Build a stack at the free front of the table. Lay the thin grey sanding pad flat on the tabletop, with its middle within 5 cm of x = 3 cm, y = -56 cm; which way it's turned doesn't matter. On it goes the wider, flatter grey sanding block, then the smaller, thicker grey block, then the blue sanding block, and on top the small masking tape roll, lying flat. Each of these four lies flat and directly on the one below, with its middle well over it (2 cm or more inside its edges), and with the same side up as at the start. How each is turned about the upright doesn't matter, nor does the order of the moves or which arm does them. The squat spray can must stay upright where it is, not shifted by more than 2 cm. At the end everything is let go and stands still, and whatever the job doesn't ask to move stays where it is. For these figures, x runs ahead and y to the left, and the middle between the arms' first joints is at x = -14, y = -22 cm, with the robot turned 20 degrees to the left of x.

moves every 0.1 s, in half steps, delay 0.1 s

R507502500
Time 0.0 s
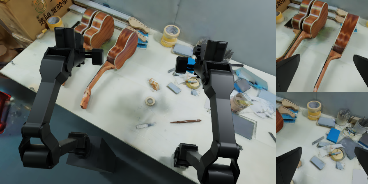C562 R563638359508564577600497491086 L445638370504563577600502493087

R527510503497506500500
R557524504494516499500
R584534501492522499500
R610544492489528498500
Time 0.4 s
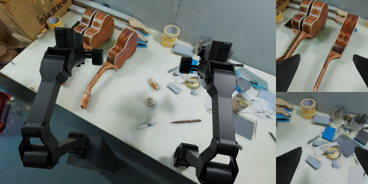C562 R573643359516567573598496482086 L446638370504563577600502493086

R631552480487532499500
R642560465487536502500
R650564449485538503500
R654568429485540506500
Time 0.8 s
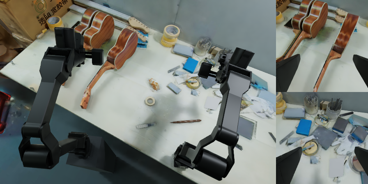C562 R601654352531573560591495459086 L446638370504563577600502493086

R650570410486540508500
R638570394487540509500
R622566385489540508500
R604562381491538509500
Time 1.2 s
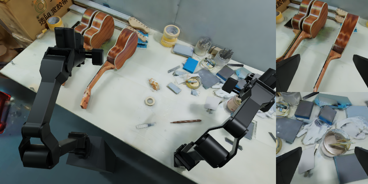C562 R629669332541581543576495435086 L446638370504563577600502493086

R584558383493534510500
R565550392495530511500
R547542407496524508500
R531530431498518504500
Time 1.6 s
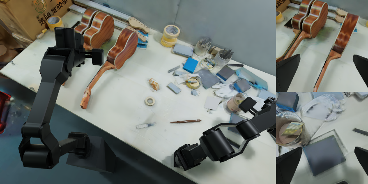C562 R642679310543585530561497421086 L446638370504563577600502493086

R518518460500510503500
R507506485
hold
hold
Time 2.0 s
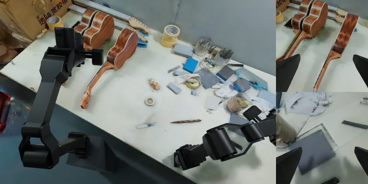C562 R644682305543586528557498418086 L446638370504563577600502493086

hold
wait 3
R498524511498496501500
R487576537498486504500
R470614554497478507500
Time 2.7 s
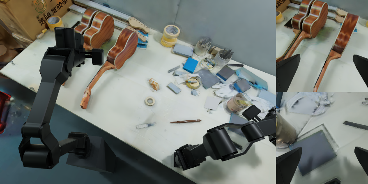C562 R644687308542586529560498420086 L446638370504563577600502493086

R467600543497480507500
R482546520500490503500
R497510502
hold
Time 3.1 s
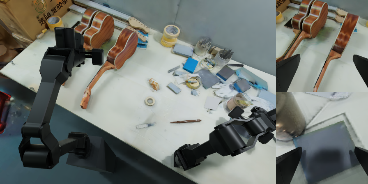C562 R639699313537587532567499426086 L446638370504563577600502493086

hold
hold
hold
R501514502499484498470
R503524505499468498470
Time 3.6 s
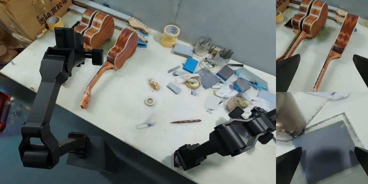C562 R639700313536587533569499428072 L446638370504563577600502493086

R501528504499476498484
R501526502500492500506
R501526502
R502524499
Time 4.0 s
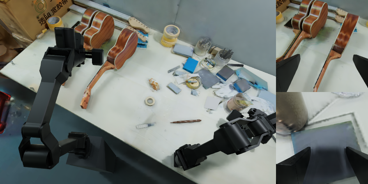C562 R639706313532587537577499436056 L446638370504563577600502493086

R510514493498494501500
R518506487495488503500
R524500485494486502500
R522502482492484503500
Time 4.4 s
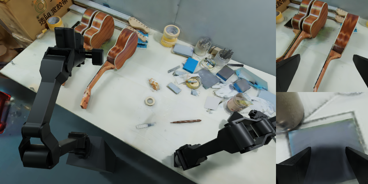C562 R642707312529588538581499441056 L446638370504563577600502493086

R522502479492484503500
R523502481492486503500
R520504480492486503500
R519502479491484504500
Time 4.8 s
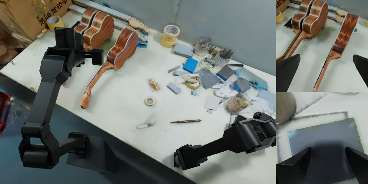C562 R647707308523590537586499450056 L446638370504563577600502493086

R518502477491484504500
R517502476491484504500
R517502476491486504500
R517502476492486503500
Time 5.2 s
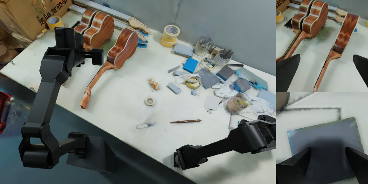C562 R650707304516593534592499460056 L446638370504563577600502493086

R513504473492486503500
R512504472490488503500
R512502472490488503500
R509502471492488503500
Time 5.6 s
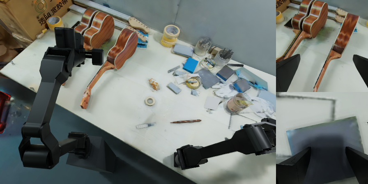C562 R653707299512595530595498468056 L446638370504563577600502493086

R509504471492490503500
R509504471491492501500
R506502471491492501500
R504502468492494503500
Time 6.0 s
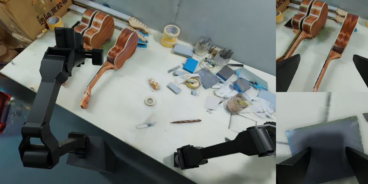C562 R654707293509596527597498475056 L446638370504563577600502493086

R504504468492494503500
R503504470491496501500
R502504469491496501500
R501502470492496503500
